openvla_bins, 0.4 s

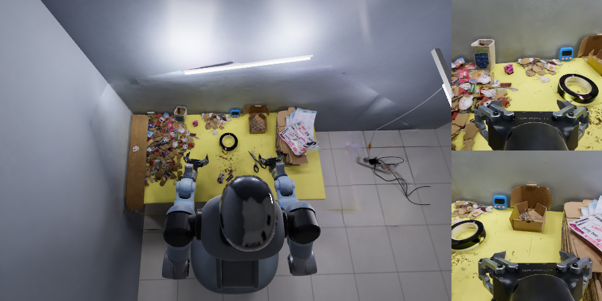R 255 8 1386, -15 -58 80, 98 -17 6, 103. L -164 13 1372, 12 -59 80, 99 14 -5, 103. Camera 1408, 0 -33 -94

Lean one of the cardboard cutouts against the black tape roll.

116 135 126 146 114 90 161 128 128 128 128 128 128 255
